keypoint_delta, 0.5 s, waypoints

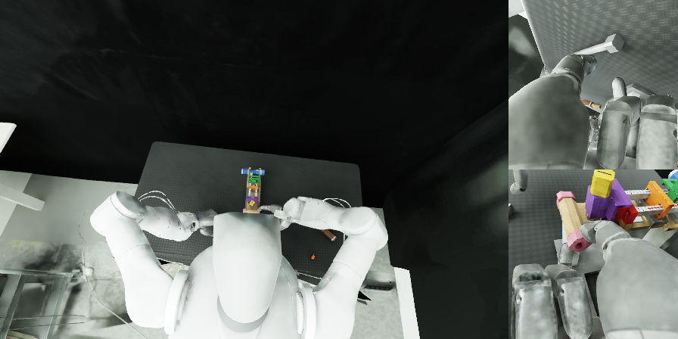R 46 1147 315, -95 17 28, 4 -80 60, 19, tips -40 -83 194, -38 -109 194, -21 -77 97, -3 -80 91, 17 -87 79. L -128 1189 242, 38 89 -25, 52 2 86, 31, tips -45 81 195, -43 120 195, -20 80 100, 0 82 92, 19 85 84. Camera 1242, 2 90 43, 100 -2 0

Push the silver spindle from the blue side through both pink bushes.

R500500500501484512500515488t500500500i500500500m500500500 L507542495498500494503500502t499499500r500500500l500500500
